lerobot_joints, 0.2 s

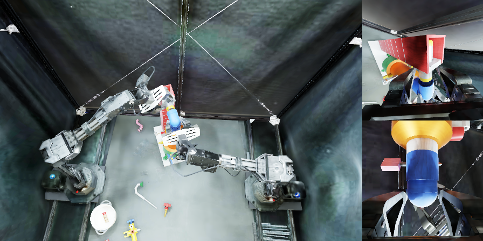R joints -5 11 -20 -57 73 -107, 212 16 376, 83 30 -46, -33 94 1, 45. L joints 37 3 -21 -5 61 -76, 292 46 378, 37 -61 -70, 24 -67 71, 53. Camera -207 7 1226, 44 -2 -90, 4 -100 4
{"right_j1.pos": -4.9, "right_j2.pos": 11.3, "right_j3.pos": -19.5, "right_j4.pos": -57.4, "right_j5.pos": 72.6, "right_j6.pos": -107.5, "right_grip.pos": 72, "left_j1.pos": 37.4, "left_j2.pos": 2.8, "left_j3.pos": -20.6, "left_j4.pos": -4.9, "left_j5.pos": 60.9, "left_j6.pos": -75.9, "left_grip.pos": 86}

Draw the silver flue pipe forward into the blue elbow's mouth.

{"right_j1.pos": -4.9, "right_j2.pos": 11.3, "right_j3.pos": -19.5, "right_j4.pos": -57.4, "right_j5.pos": 72.6, "right_j6.pos": -107.5, "right_grip.pos": 68, "left_j1.pos": 37.0, "left_j2.pos": 3.0, "left_j3.pos": -21.4, "left_j4.pos": -5.0, "left_j5.pos": 61.8, "left_j6.pos": -75.7, "left_grip.pos": 84}
